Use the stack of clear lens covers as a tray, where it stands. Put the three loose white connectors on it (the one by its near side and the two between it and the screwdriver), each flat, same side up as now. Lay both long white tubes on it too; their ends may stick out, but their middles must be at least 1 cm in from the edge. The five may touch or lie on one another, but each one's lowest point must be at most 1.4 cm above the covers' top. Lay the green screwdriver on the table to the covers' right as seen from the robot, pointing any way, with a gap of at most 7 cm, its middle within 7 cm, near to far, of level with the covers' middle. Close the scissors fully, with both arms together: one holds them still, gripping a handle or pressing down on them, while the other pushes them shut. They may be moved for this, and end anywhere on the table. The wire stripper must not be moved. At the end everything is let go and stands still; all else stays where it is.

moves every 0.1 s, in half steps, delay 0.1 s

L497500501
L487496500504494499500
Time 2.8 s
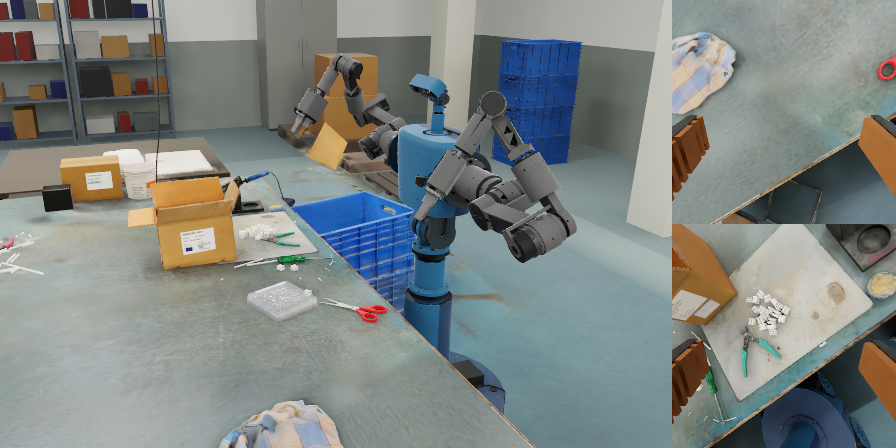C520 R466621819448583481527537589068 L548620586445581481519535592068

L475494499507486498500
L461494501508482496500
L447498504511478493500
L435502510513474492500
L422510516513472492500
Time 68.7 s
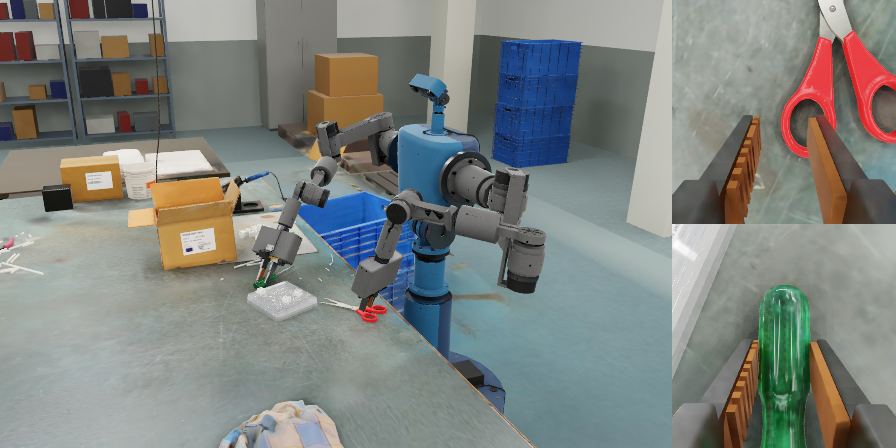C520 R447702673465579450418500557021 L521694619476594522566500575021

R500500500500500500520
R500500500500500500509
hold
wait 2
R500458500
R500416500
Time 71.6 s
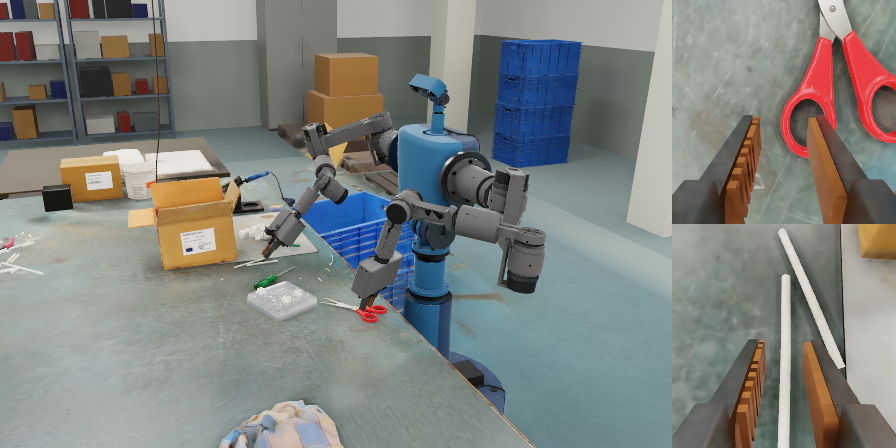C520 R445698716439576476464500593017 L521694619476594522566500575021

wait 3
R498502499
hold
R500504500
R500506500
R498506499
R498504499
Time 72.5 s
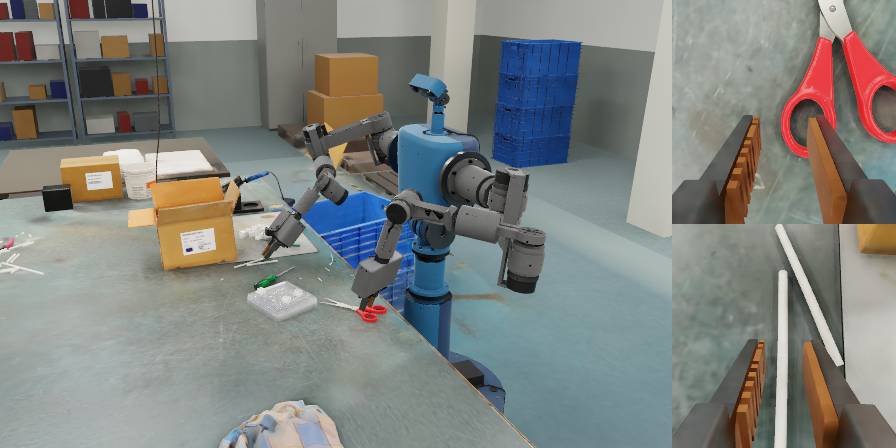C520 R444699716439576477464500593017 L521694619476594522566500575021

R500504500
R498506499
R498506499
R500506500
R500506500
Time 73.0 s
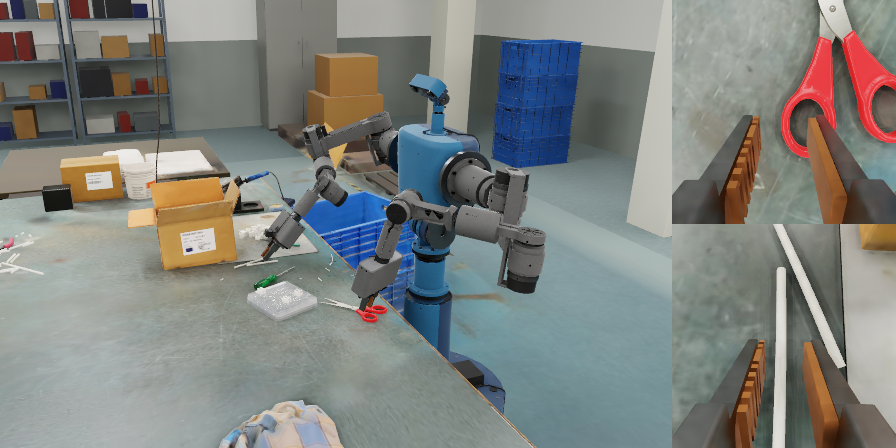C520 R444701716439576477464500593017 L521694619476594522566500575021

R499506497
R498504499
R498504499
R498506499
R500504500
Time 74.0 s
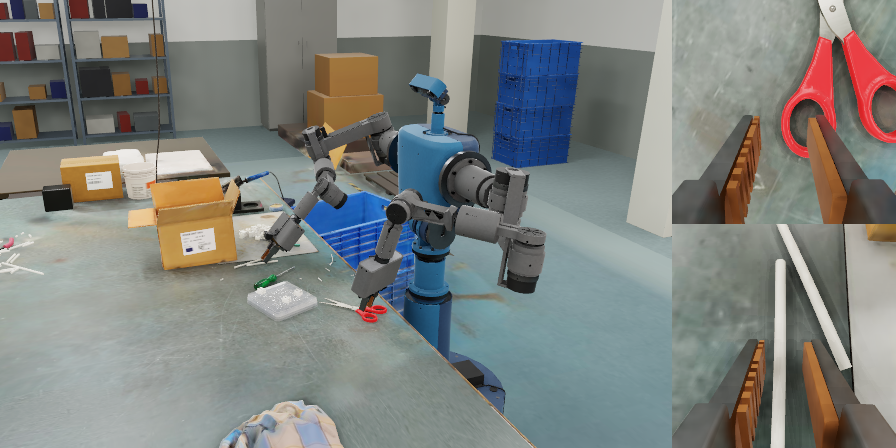C520 R444703716439576477464500593017 L521694619476594522566500575021

R501502498
R499502497
R498504499
R500504500
hold
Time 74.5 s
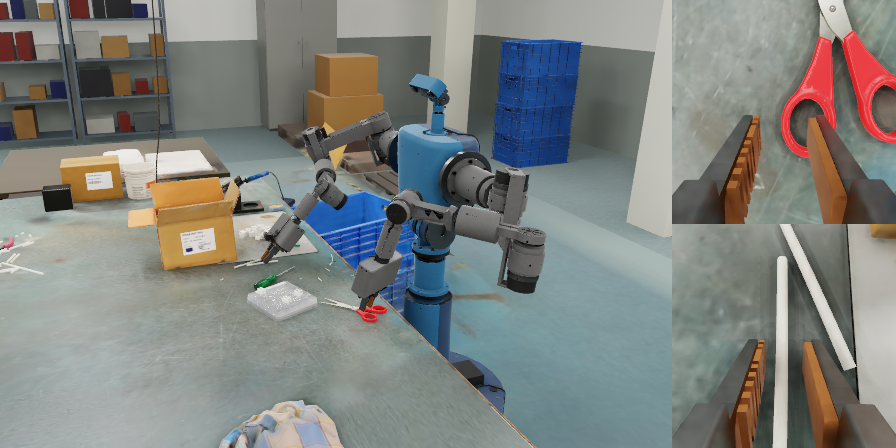C520 R444703716439576477464500593017 L521694619476594522566500575021

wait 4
R500498500
hold
R500500500500500500484
R500500500500500500484
hold
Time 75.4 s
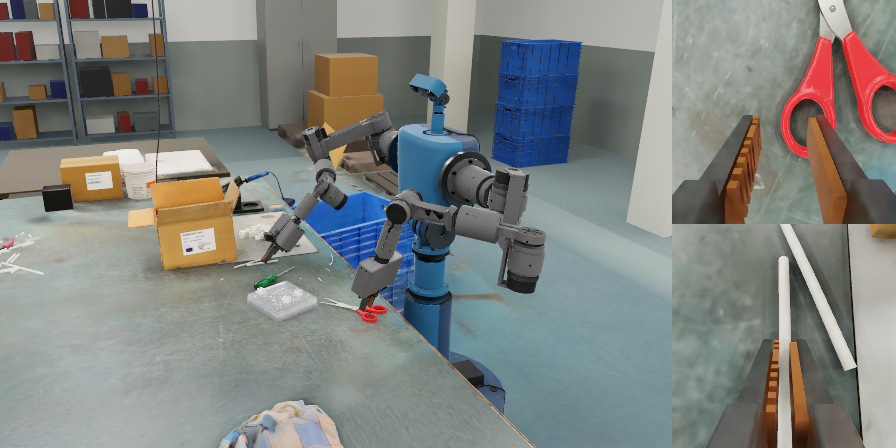C520 R444703716439575477464500593004 L521694619476594522566500575021

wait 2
R500454500
R500408500
R506412477499488502497
R514434454499476504497
R511466470497484501497
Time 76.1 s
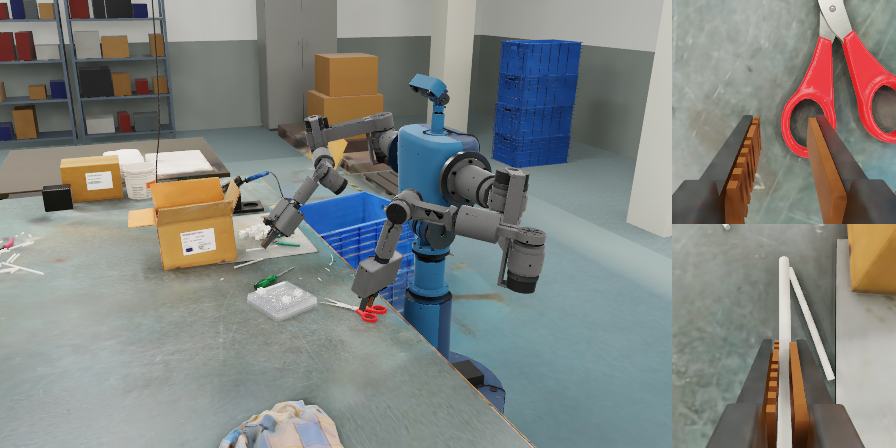C520 R445687711440575471456500590004 L521694619476594522566500575021

R503490491
hold
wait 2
R502504488500496500497
R510510455503486499497
R522518415503472497497
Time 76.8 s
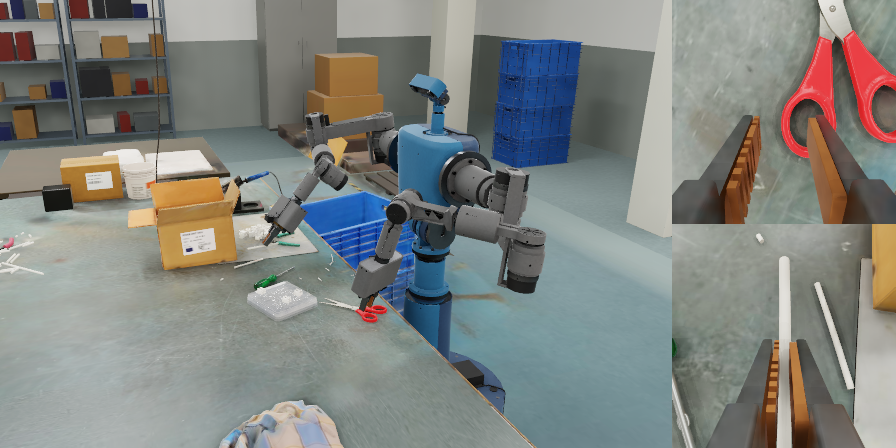C520 R446686707442575468452500588004 L521694619476594522566500575021

R536522381501460496497
R547518364499456497497
R555512358496454501497
R560504364492456504497
R555496382492464505497
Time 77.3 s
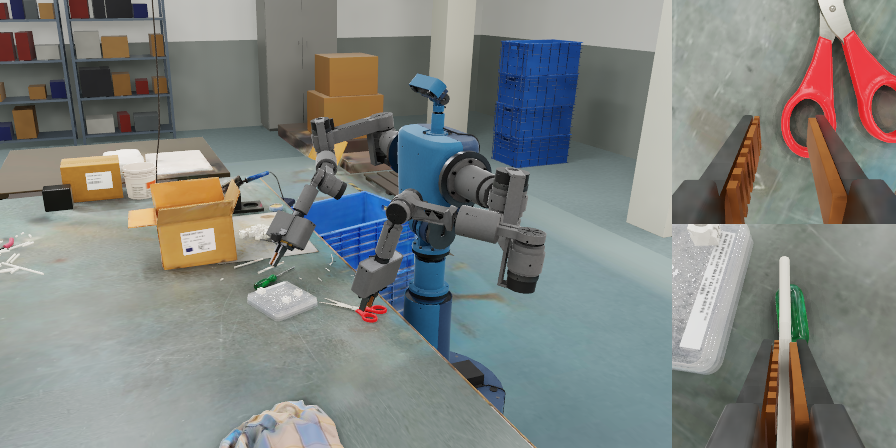C520 R456690675458575449422500563004 L521694619476594522566500575021

R545492410492472505497
R530494447494482504497
R511498481497494501497
R501500496
hold
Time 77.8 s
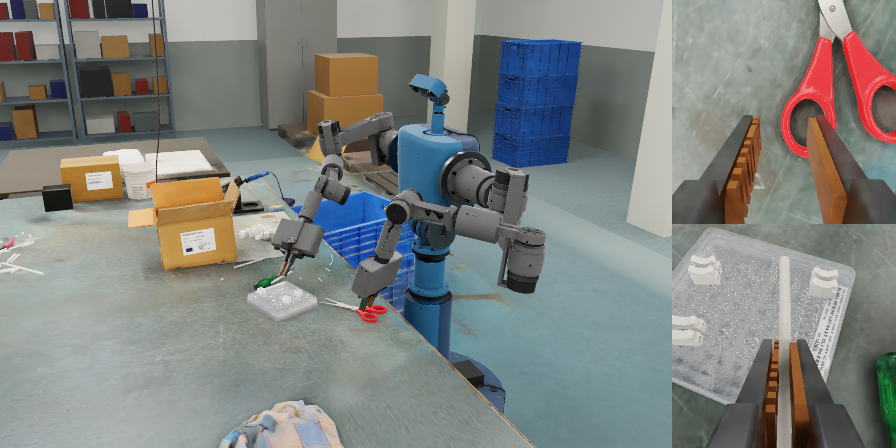C520 R463689659465571438413499549004 L521694619476594522566500575021

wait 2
R500508500
R500514500
R500516500
R500514500
R500512500
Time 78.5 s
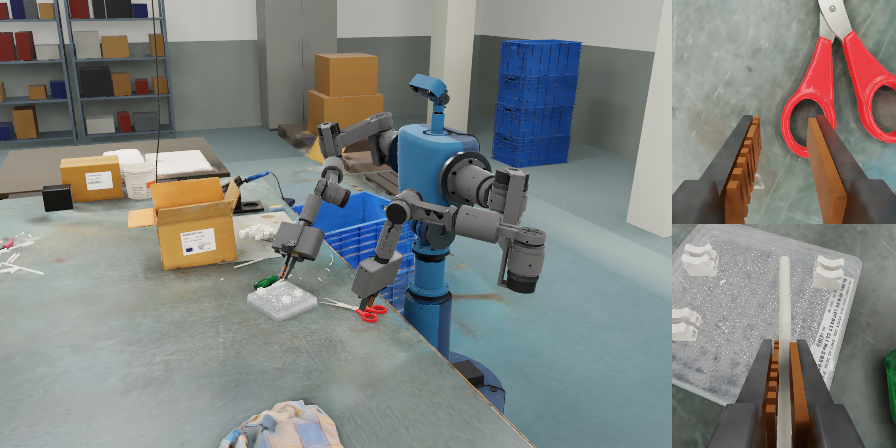C520 R464692659466571438413500549004 L521694619476594522566500575021

R500512500
R500512500
R500510500
R500506500500500500514
R500502500500500500512
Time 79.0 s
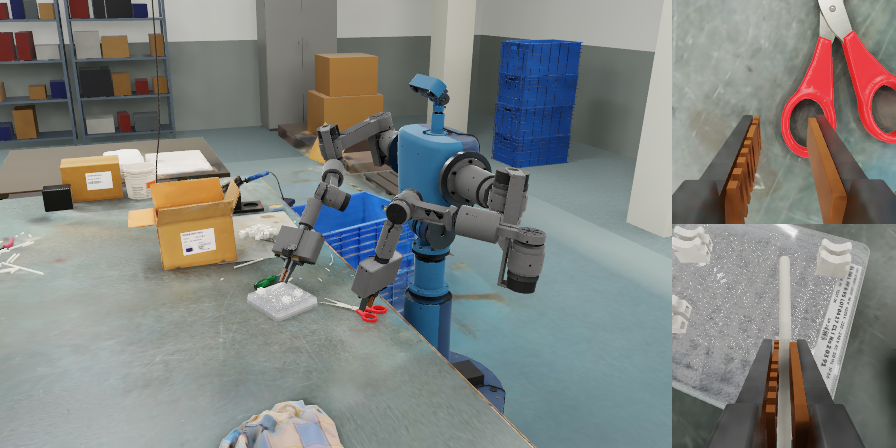C520 R464695659466571438413500548008 L521694619476594522566500575021

hold
hold
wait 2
R500470500
R500440500
R498458499
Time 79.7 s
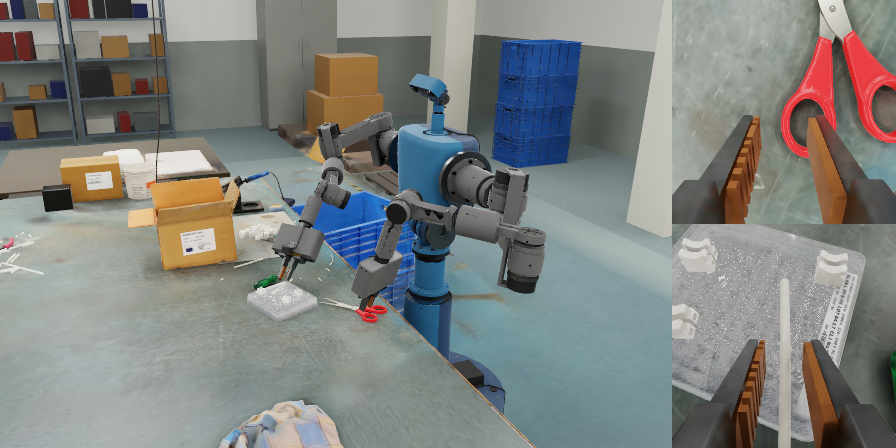C520 R464691659466571438413500548016 L521694619476594522566500575021

R498488499
hold
hold
R494502511500502500500
R488504521
R484504526500504500500
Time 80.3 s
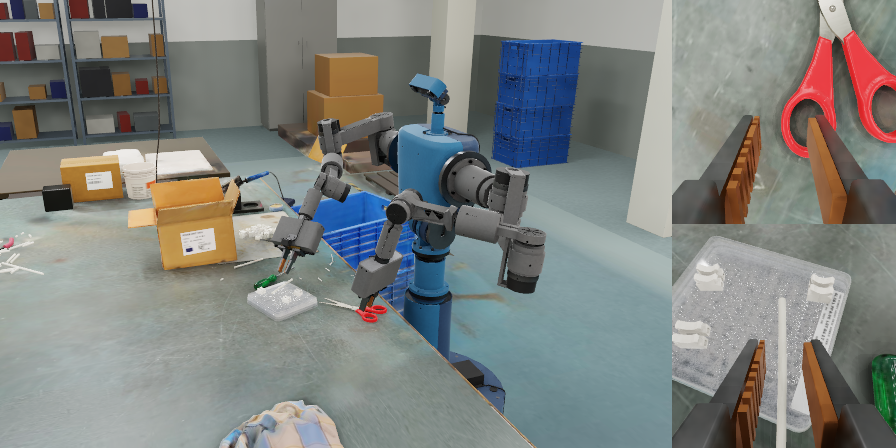C520 R463687660465571438413500549016 L521694619476594522566500575021

R484504526500506500500
R484504526500506500500
R484504526
R485504524499504502500
R488502517
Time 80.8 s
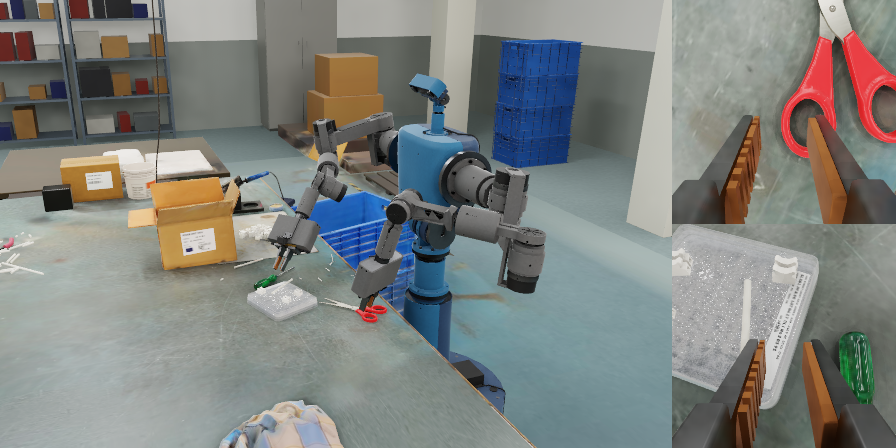C520 R459688667463570439415500552016 L521694619476594522566500575021

R489504517500504500500
R486504522
R484504526500506500500
R484504526500506500500
R485504524500504500500
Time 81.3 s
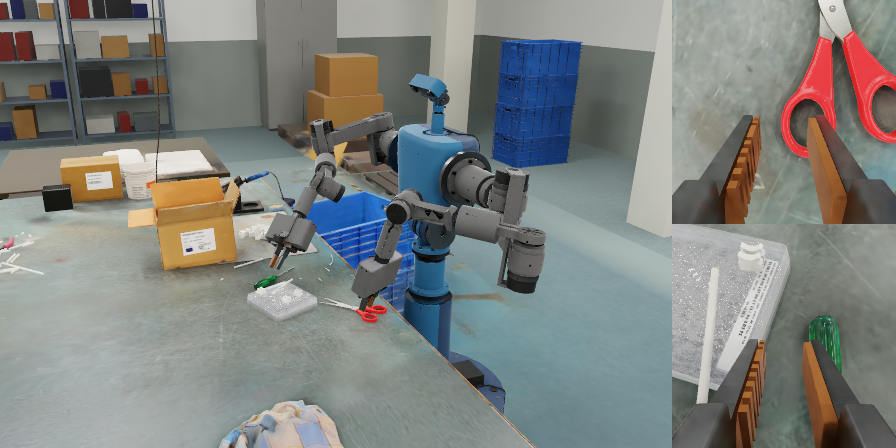C520 R456689672460570441417500556016 L521694619476594522566500575021

R484504526500504500500
R485504524500504500500
R489502517
R489502517500504500500
R486504522499506502500
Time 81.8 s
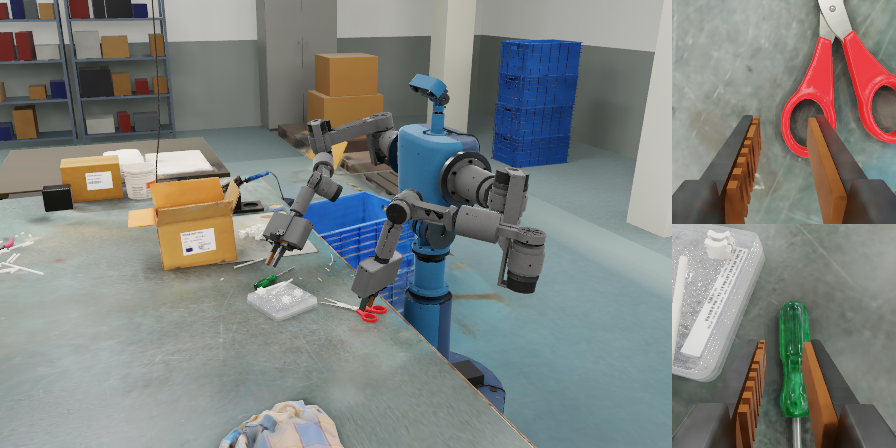C520 R453690678458570442419500558016 L521694619476594522566500575021

R484506526
R484506526500504500500
R485504524500506500500
R485504524
R485504524500504500500
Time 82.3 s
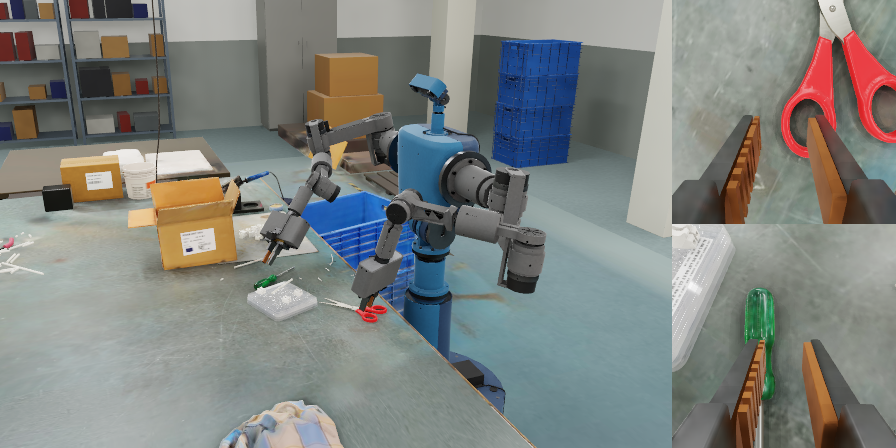C520 R449691684455569444421499562016 L521694619476594522566500575021

R489502517
R489502517500504500500
R486504522
R484506526500506500500
R484506526500506500500
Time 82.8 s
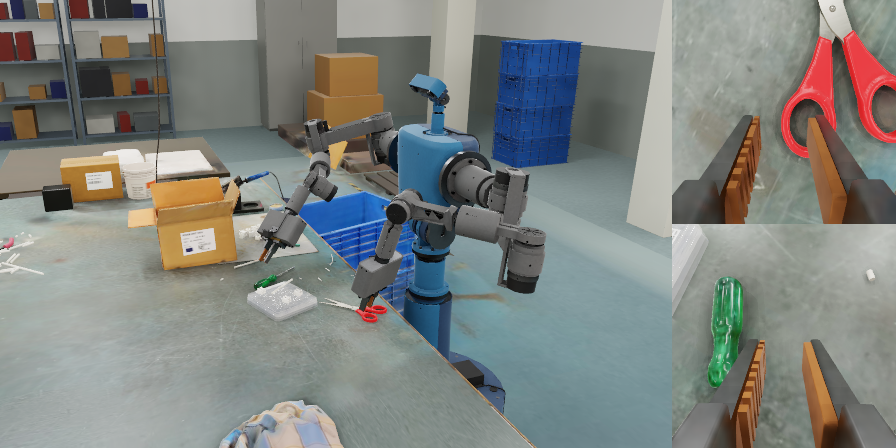C520 R445692690453569446424500565016 L521694619476594522566500575021

R487504525500504500500
R485504524500504500500
R485504524499506502500
R489504517
R489504517
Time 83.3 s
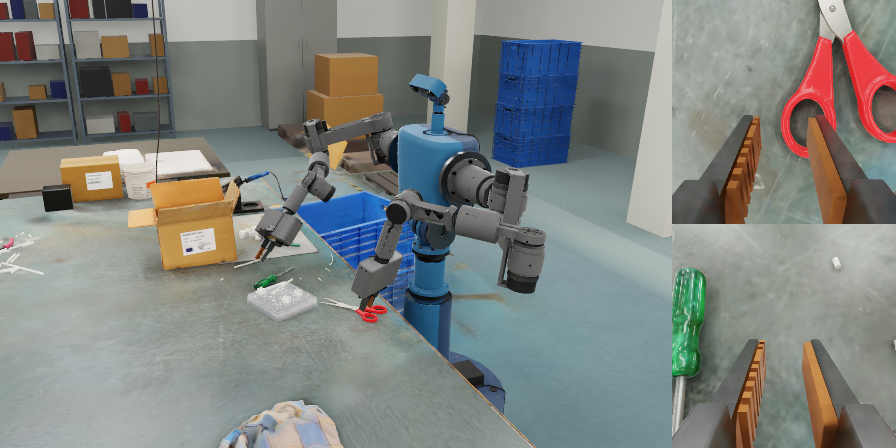C520 R442693696450569447427499568016 L521694619476594522566500575021

R488504521500504500500
R485506524
R485506524500504500500
R484506526500506500500
R485506524
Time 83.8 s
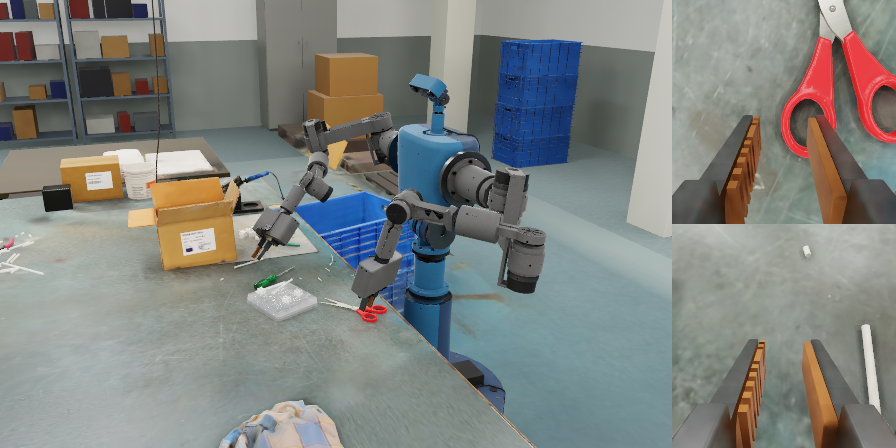C520 R438694702448569449429499570016 L521694619476594522566500575021

R486504522498504499500
R489504517
R493504514500504500500
R490506516
R491506514
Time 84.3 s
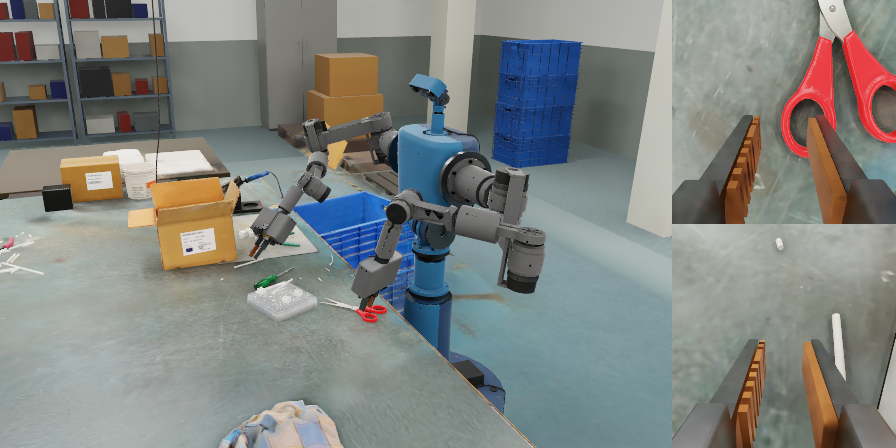C520 R436695706447569450431500573016 L521694619476594522566500575021

R491506514500504500500
R491506512
R494504511
R494504511
R495504509500502500500
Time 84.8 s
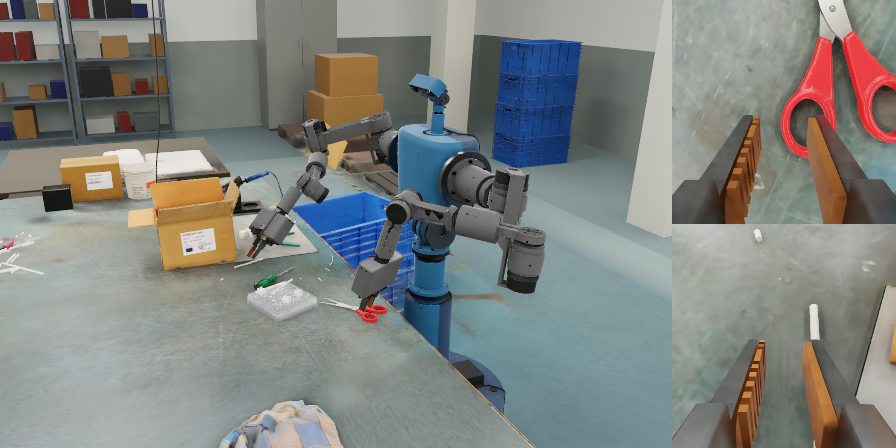C520 R433697710446569451433500574016 L521694619476594522566500575021

R495504507
R495502507
R495502507500502500500
R496502505
R498502506
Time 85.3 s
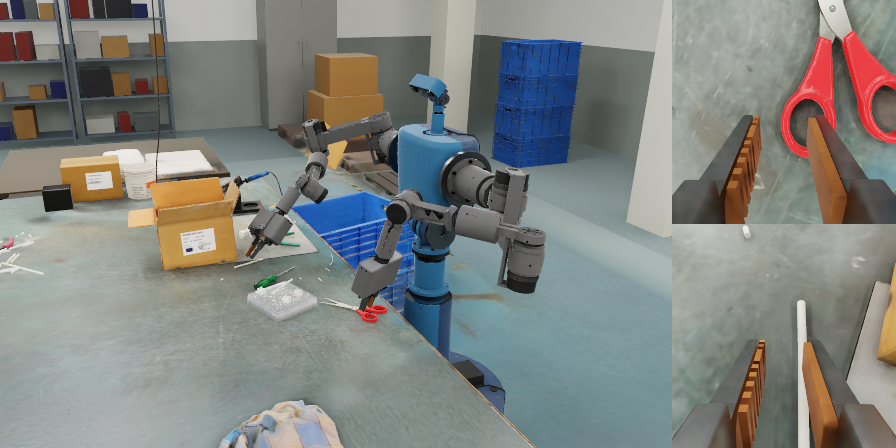C520 R432697711445569452434500575016 L521694619476594522566500575021

R496502505
R497502503500502500500
R499502504
R499502504
R496502505
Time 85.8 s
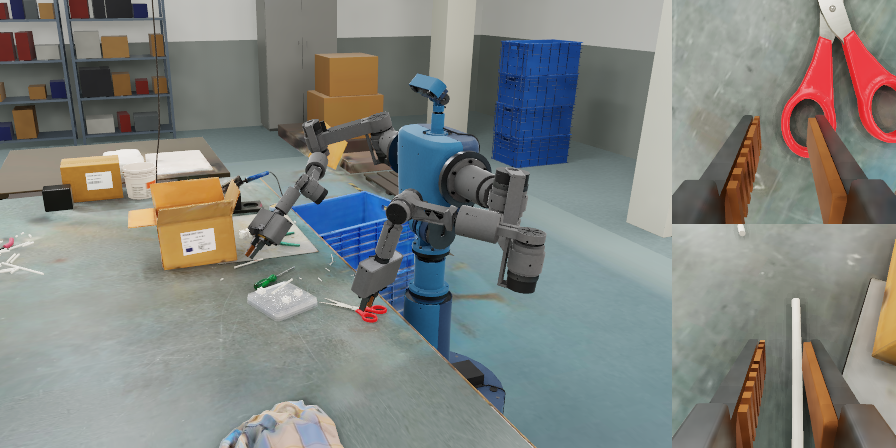C520 R432698712445569452434500575016 L521694619476594522566500575021

R496502505
R499502504500502500500
R499502504
R499502504
R497502503
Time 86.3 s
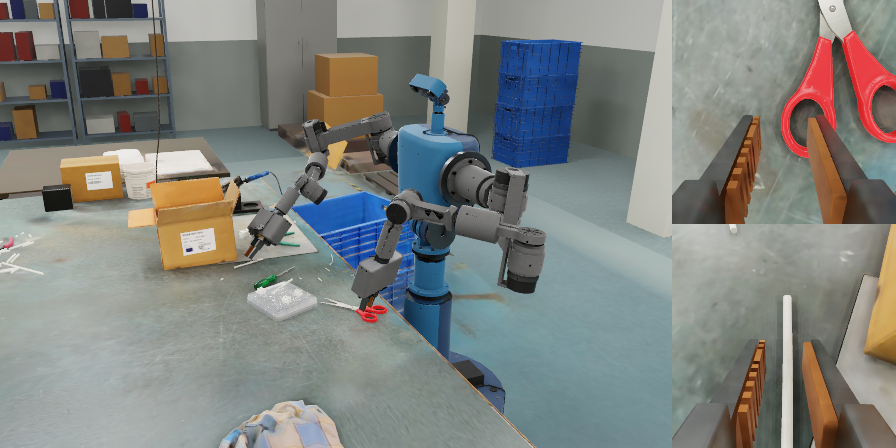C520 R431698714444569453435500576016 L521694619476594522566500575021

R497500503
hold
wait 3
R500502500
R499504497
R499504497
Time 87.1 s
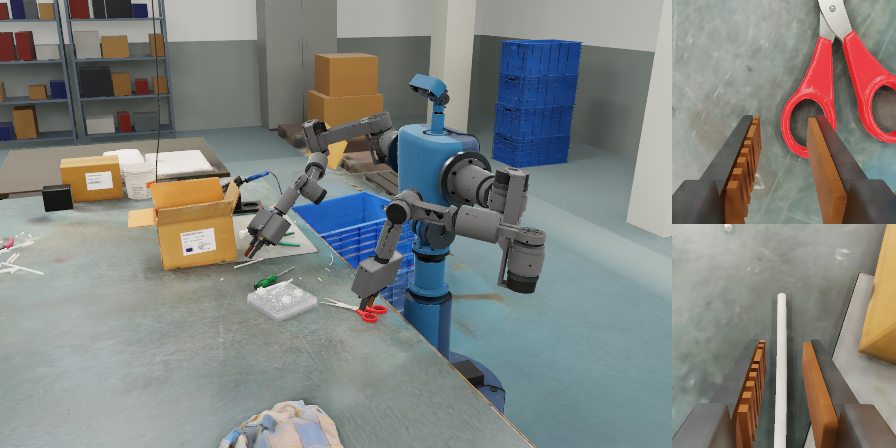C520 R431699714444569453435500576016 L521694619476594522566500575021

R501504498
hold
R498504499
R499504497
R501504498
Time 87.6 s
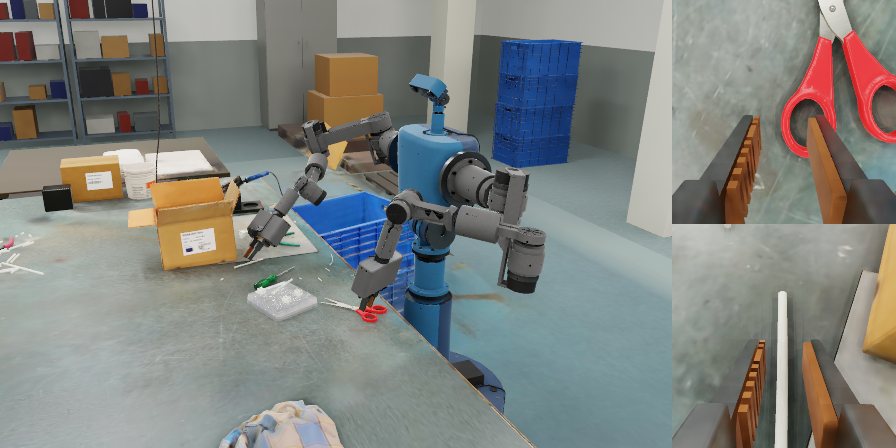C520 R430699714444569453435500576016 L521694619476594522566500575021

R501504498
R498506499
R498506499
R501506498
R501504498
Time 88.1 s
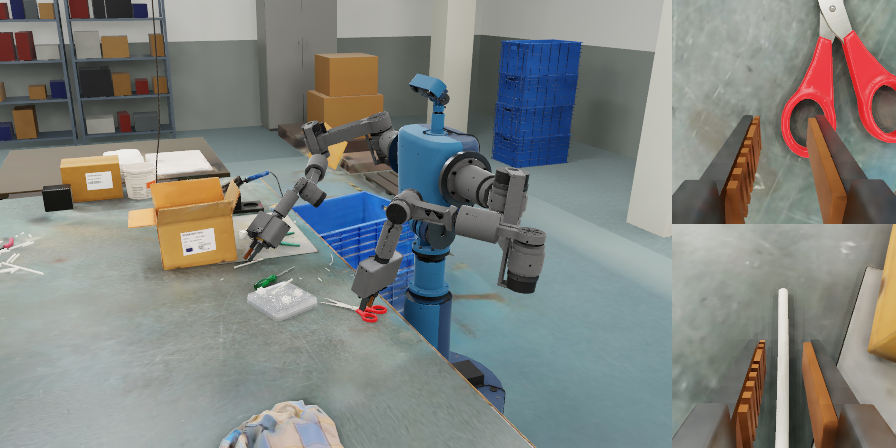C520 R430701713444569453435500576016 L521694619476594522566500575021

R499504497
R498506499
R500506500
hold
R500504500
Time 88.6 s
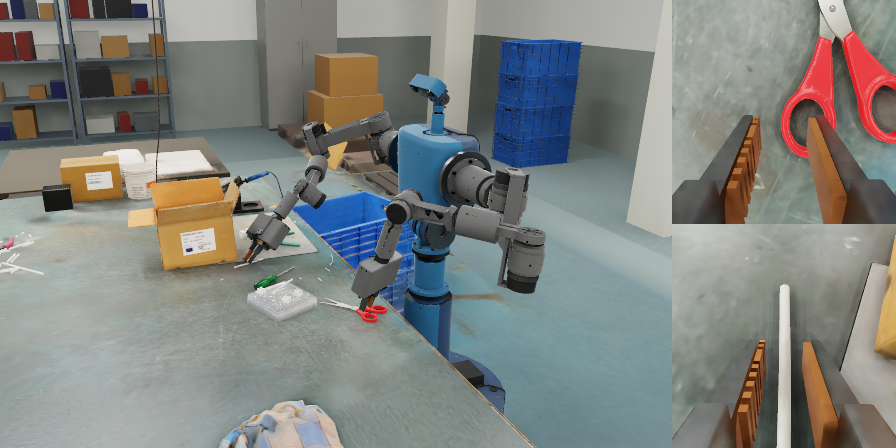C520 R430702713444569453435500576016 L521694619476594522566500575021

hold
R501504498
hold
R500502500
R500504500
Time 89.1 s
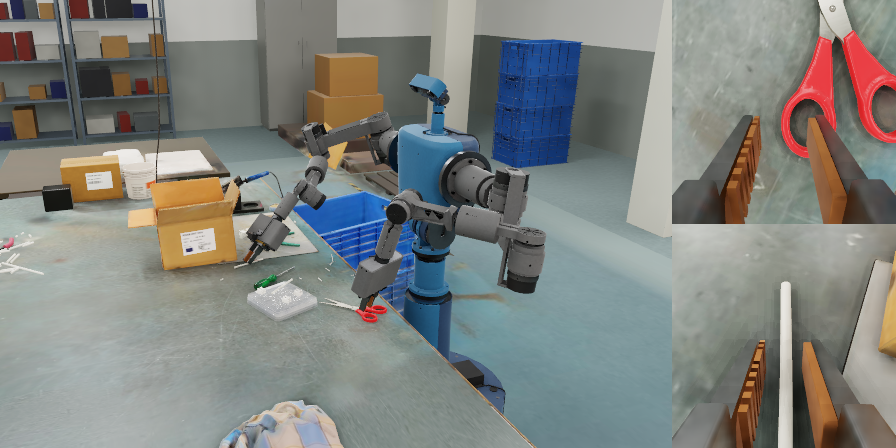C520 R430703713444569453435499576016 L521694619476594522566500575021

hold
R500504500
hold
R500500500
hold
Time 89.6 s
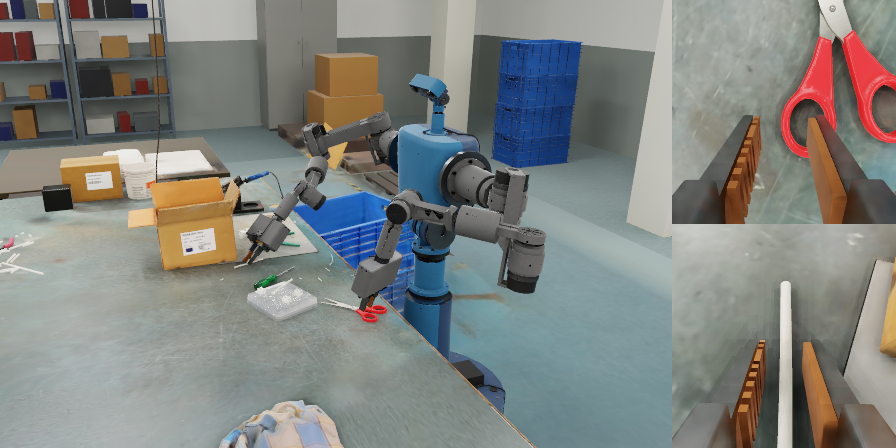C520 R430703713444568453435499576016 L521694619476594522566500575021

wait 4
R500500500500500500484
R500500500500500500484
hold
hold
hold
R500454500
R500408500
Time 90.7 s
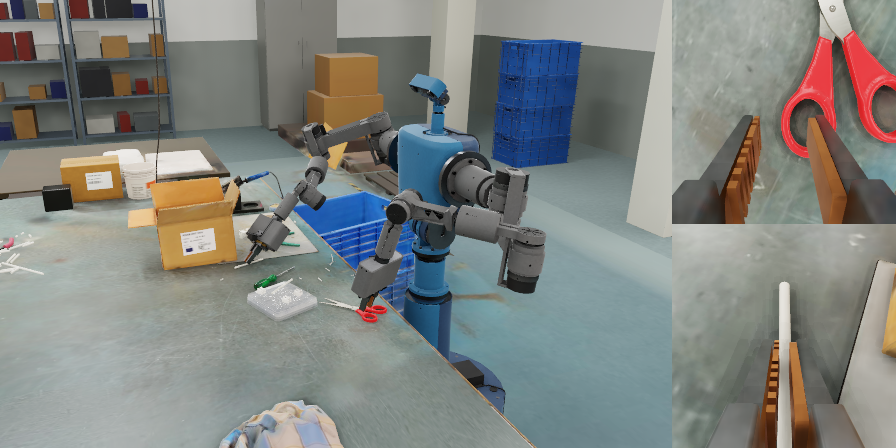C520 R430701713445569453435500576004 L521694619476594522566500575021

R498436499
R497482501
hold
hold
hold
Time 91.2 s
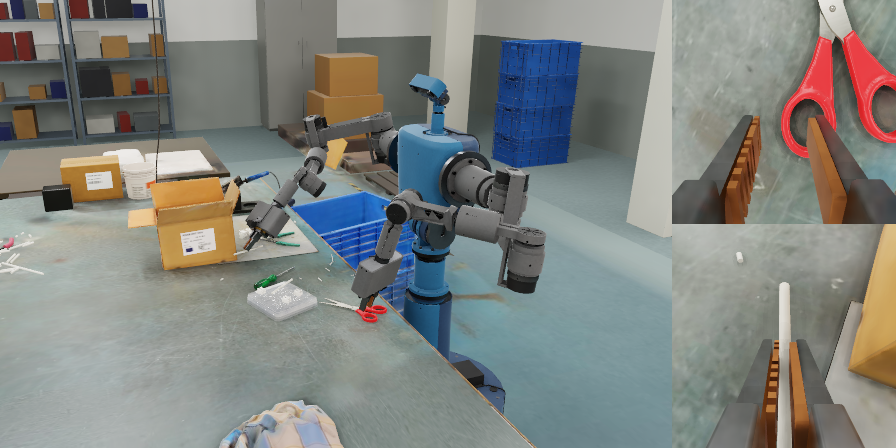C520 R430691713444568453435500576004 L521694619476594522566500575021

hold
R520478469499492502497
R537458439497486501497
R532468446497490501497
R518486468500494500497
R515494476500494500497
R515494476
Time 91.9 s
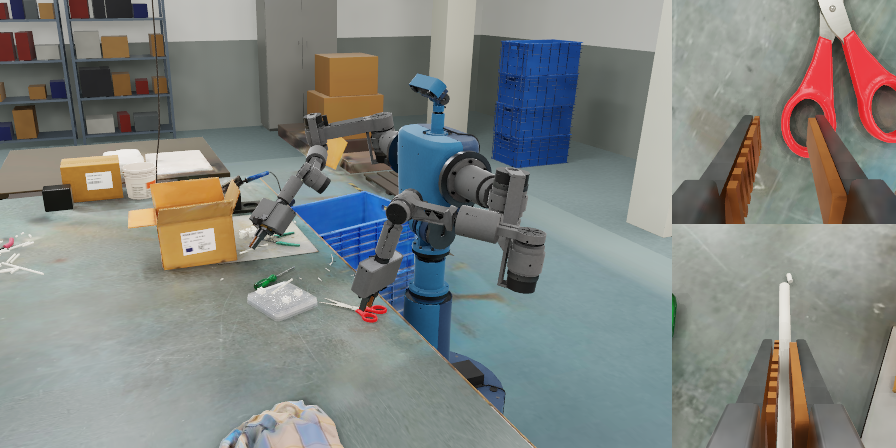C520 R436686703448568448429500571004 L521694619476594522566500575021

R515494476499496502497
R515492476499494502497
R515494476
R510496484
R511496483498496499497
